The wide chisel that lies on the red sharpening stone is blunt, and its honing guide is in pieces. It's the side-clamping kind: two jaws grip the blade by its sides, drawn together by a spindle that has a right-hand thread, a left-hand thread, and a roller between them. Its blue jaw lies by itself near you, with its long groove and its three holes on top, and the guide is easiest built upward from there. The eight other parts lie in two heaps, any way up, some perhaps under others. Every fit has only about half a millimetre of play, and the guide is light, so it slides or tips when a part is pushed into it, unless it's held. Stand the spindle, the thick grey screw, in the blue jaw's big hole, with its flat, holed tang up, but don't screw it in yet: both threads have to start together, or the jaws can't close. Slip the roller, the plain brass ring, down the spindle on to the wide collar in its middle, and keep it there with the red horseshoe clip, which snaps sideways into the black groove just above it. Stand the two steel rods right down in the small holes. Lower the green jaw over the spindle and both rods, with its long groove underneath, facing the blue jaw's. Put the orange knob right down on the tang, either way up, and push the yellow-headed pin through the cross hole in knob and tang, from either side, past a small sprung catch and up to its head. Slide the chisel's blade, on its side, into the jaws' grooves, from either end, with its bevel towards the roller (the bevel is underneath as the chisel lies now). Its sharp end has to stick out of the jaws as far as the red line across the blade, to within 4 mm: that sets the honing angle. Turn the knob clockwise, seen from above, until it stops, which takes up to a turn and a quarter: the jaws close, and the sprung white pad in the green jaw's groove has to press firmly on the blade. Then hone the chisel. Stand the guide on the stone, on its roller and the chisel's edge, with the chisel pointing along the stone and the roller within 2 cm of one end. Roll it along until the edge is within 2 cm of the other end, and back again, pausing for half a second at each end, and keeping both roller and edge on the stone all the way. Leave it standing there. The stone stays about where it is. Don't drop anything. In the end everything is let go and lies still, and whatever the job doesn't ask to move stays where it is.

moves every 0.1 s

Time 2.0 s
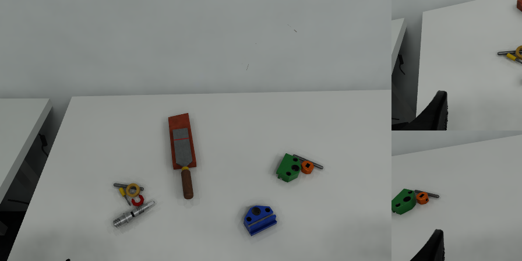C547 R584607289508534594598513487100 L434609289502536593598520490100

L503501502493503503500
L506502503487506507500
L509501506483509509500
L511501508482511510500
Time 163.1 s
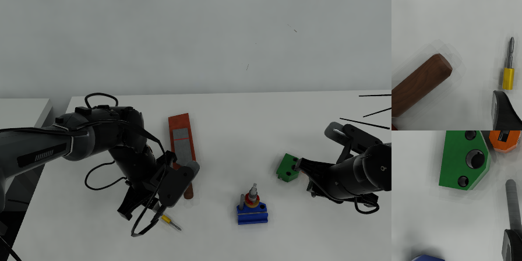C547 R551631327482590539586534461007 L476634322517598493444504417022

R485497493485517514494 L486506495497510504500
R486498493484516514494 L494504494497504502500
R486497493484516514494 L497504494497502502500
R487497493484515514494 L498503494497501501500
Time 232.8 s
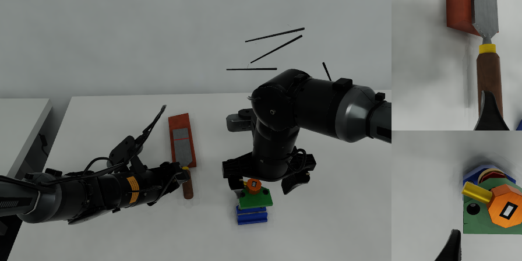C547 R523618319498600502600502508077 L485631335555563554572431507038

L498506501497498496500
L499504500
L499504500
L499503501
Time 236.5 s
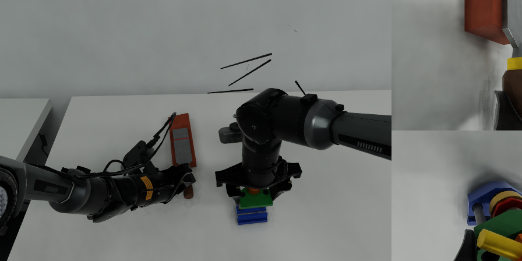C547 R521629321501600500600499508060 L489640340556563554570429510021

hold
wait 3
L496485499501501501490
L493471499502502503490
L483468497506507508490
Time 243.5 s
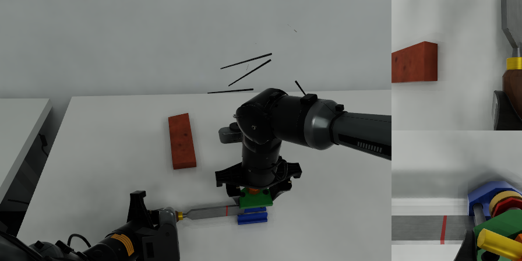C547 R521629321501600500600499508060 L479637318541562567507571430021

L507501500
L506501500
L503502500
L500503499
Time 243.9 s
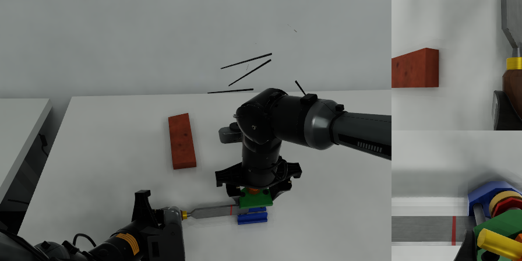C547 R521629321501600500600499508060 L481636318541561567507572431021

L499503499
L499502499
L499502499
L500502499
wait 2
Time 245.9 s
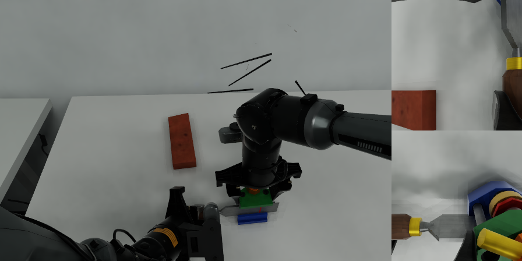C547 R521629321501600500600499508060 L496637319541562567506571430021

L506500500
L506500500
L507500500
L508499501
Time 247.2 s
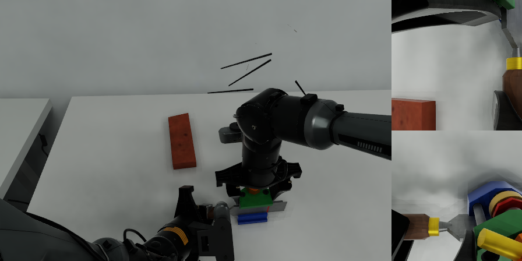C547 R521629321501600500600499508065 L500637320541562567506571430021

R500500500500500500509
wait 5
R499485499501500502500
R499470498503500503500
R498454499506500506500
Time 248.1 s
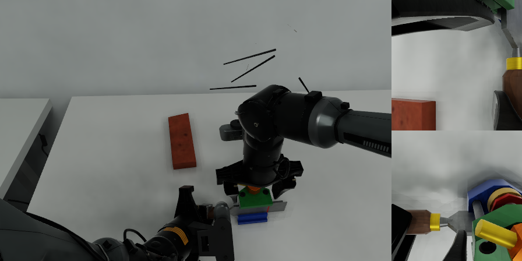C547 R521625321500600501600500508070 L500637320541562567506571430021

R498444500509500508500
R498446502511494509500
R498450504512488508500
R498466504510481504476
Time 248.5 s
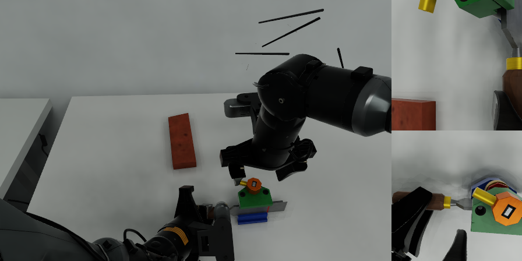C547 R521610321492599511599507515065 L500637320541562567506571430021

R499479504508478501476
R499488504506476499487
R499491504505475498500
R499492504505475497500
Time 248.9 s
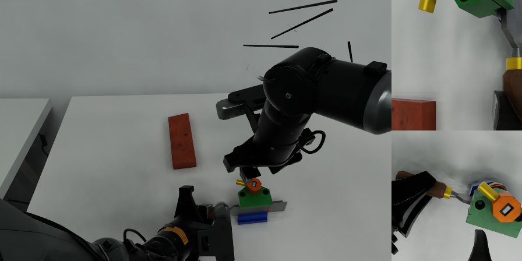C547 R521608321490599512591504540046 L500637320541562567506571430021

R499492505505475497500
R499492505505475497500
R500493505505474497500
R500494505505474497500
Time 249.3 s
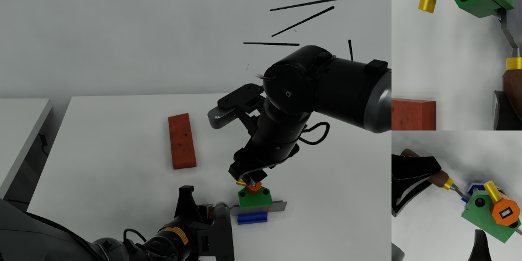C547 R520608322489599513577500564046 L500637320541562567506571430021

R500494505505475497500
R500495505505475497500
R499495506505475497500
R500499506503475496500
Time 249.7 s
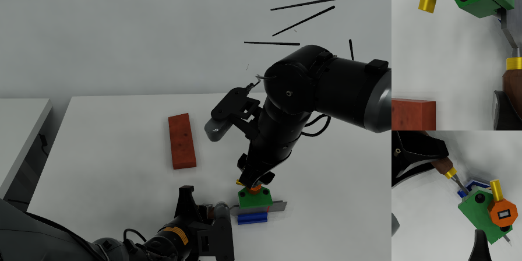C547 R520607322489599512556496583046 L500637320541562567506571430021

R500503506502475495500
R500515505499482494500
R501522504496489493500
R501524503495494494500
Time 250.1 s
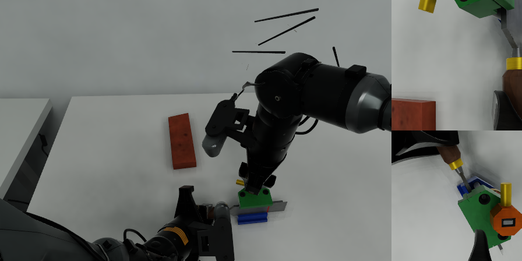C547 R520613323493599508540496592046 L500637320541562567506571430021

R502520503496496495500
R501514504497496496500
R501509504498497497500
R501507505499498497500
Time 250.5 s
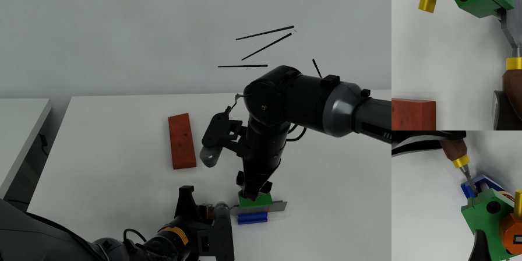C547 R520619323497600503537499593046 L500637320541562567506571430021

R502506504499499498500
R501504504499500498500
R501505504
R501505504499500498500
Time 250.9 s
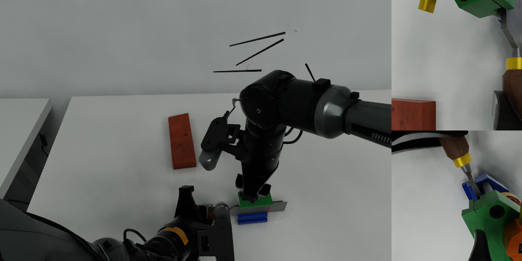C547 R520622323499600500536500593046 L500637320541562567506571430021

R501505504499500498500
R501503504
R501500504
R501497504
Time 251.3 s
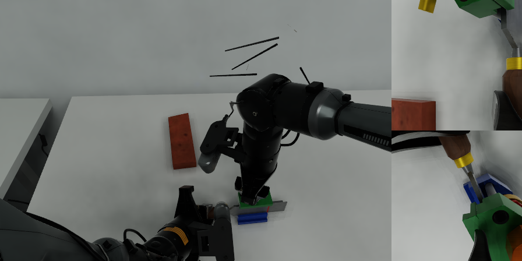C547 R520624323500600499536501593046 L500637320541562567506571430021

R501497504
R501497504
R501497503
R501498502
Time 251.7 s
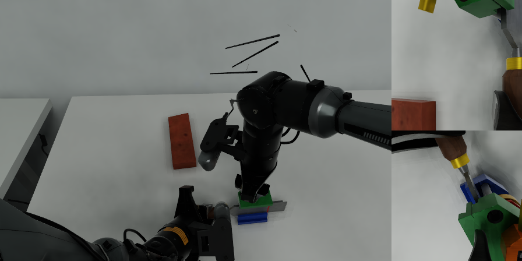C547 R521623323500600500536500593046 L500637320541562567506571430021

hold
hold
hold
R500500500500500500460
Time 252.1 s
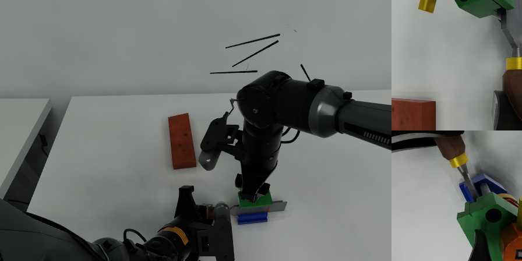C547 R521623323500600500536500593039 L500637320541562567506571430021

R500500500500500500460
R500500500500500500468
R500500500500500500475
R500500500500500500476
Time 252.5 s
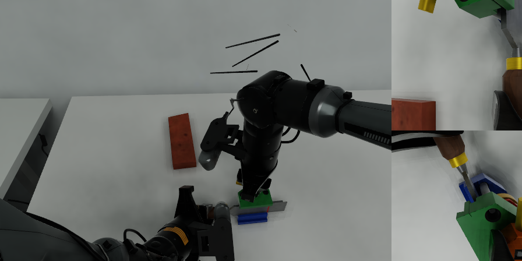C547 R521623324500600500536500593026 L500637320541562567506571430021

R500500500500500500476
R500502501
R500503503
R500503503500521500490
R500503502499542500490
R500503501499558500490
R500503500499564500490
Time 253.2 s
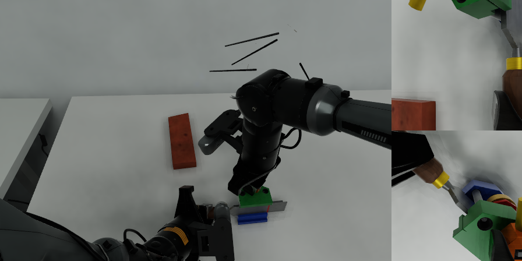C547 R521623324501600500572500570025 L500637320541562567506571430021

R500503499499565501490
R500503499499566501490
R499502499499566501490
R499502499499567501490
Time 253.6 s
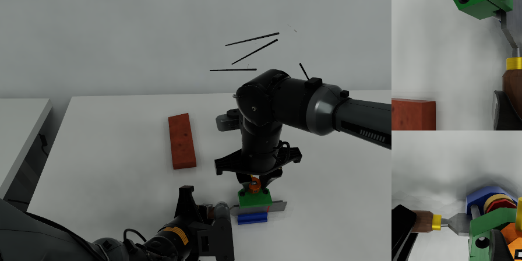C547 R521623324501600500600499505025 L500637320541562567506571430021

R499502499499566502490
R499502499499566502490
R499501499499566502490
R499501499499567502490
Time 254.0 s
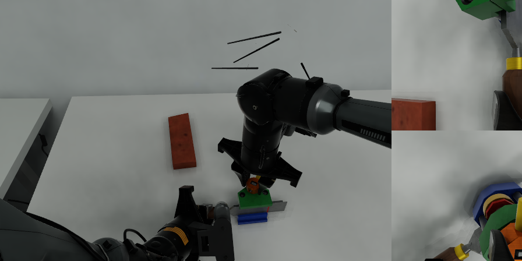C547 R521623324501600499578499437025 L500637320541562567506571430021

R499502499499567502490
R498501499499566502490
R498501499500545502490
R498501499500524501490
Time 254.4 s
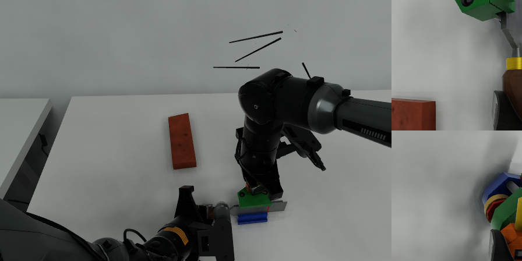C547 R521623325500600499526499403025 L500637320541562567506571430021

R499501499500508501490
R499501498500503501490
R499501499
R499500499
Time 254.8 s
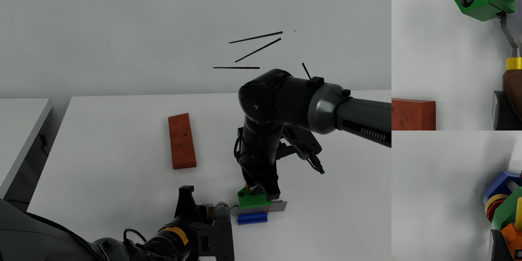C547 R521623325500600499522499402025 L500637320541562567506571430021

R499500498
R499500498
R500500498
hold
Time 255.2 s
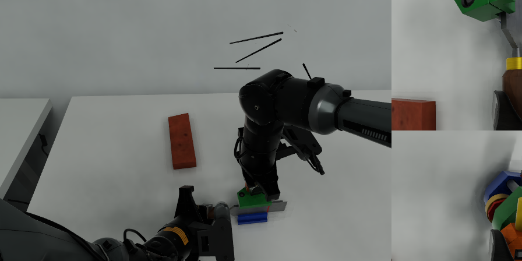C547 R521624325500600500521500402025 L500637320541562567506571430021

hold
hold
hold
R500500500500500500540
R499500500500500500540
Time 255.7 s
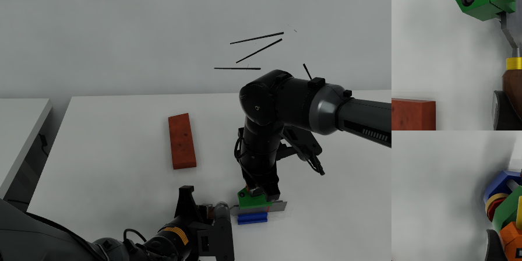C547 R520624325499600500521500402041 L500637320541562567506571430021

R499500500500500500540
R500500500500500500525
R500500500500500500510
hold
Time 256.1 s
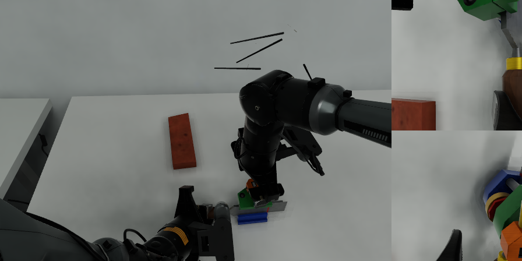C547 R520624324499600499521500402076 L500637320541562567506571430021

hold
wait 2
R500500500500477500500
R500500500500455500500
R500500500500437499500
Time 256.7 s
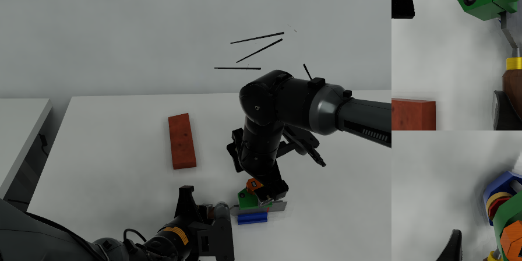C547 R520624324499600499547500412076 L500637320541562567506571430021

R500500500500431499500
R500500500500429499500
R500500500500428499500
R500500501501428498500
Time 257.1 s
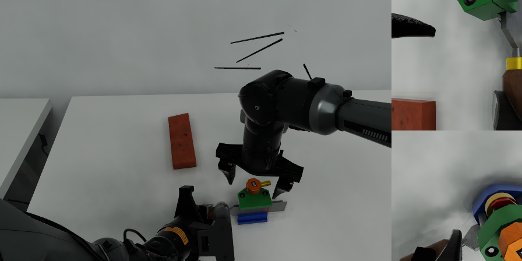C547 R521624324499600499595501469076 L500637320541562567506571430021

R500500501501429498500
R500500501501429498500
R501500501501428498500
R501500501501428498500
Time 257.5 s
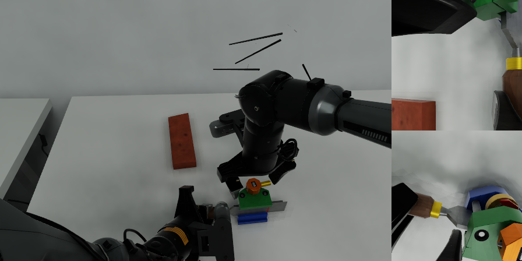C547 R521624324499600499590502545076 L500637320541562567506571430021

R501500501501428498500
R501500501501428498500
R501500500501428498500
R500500500502428498500
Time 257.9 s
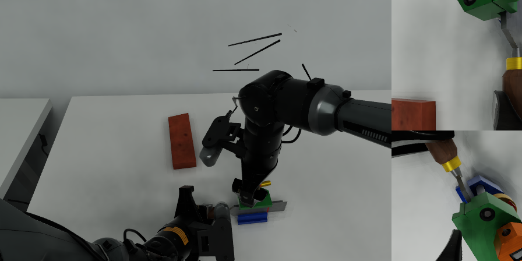C547 R521624324499600499532501595076 L500637320541562567506571430021

R500500500502428498500
R501500500501450498500
R500499501501472499500
R500498501501490500460
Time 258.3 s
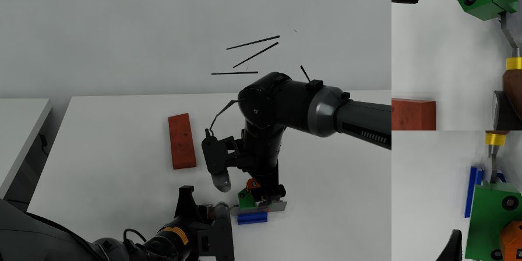C547 R521624324501600498482502598070 L500637320541562567506571430021

R500498501501496500460
R500498502501498500460
R500498502501498500460
R500498502501499500470
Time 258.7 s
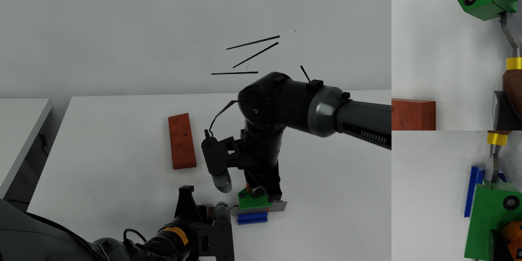C547 R521624324501600498480502598026 L500637320541562567506571430021

R500498501501499500475
R500498501501500500475
R500498501501500500475
hold
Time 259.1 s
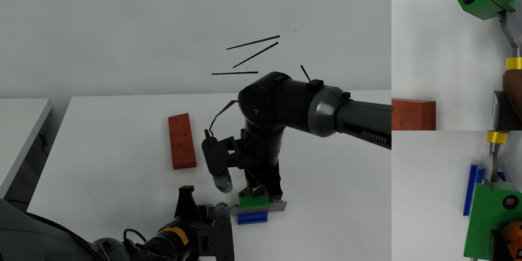C547 R522624324501600499479501598026 L500637320541562567506571430021

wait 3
R499501500
R499502500
R499502500500522500490
R500502500500545500490
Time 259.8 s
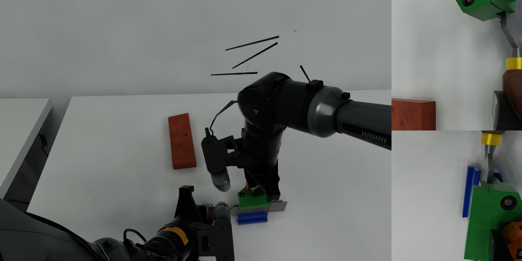C547 R521624325501600500490501600026 L500637320541562567506571430021

R500502499499563501490
R501501499499569501490
R501501499499570501490
R500501499498571501490
